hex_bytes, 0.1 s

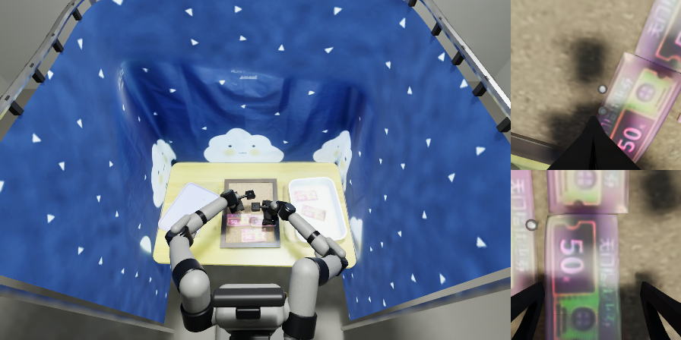R 28 1307 584, -42 91 0, -1 -1 100, 79. L -104 1289 622, 17 98 7, 36 1 -93, 0. Camera 1343, -1 83 56, 100 1 0

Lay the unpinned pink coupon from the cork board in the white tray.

7F77E781680A8008001DC800800800800800800FFF
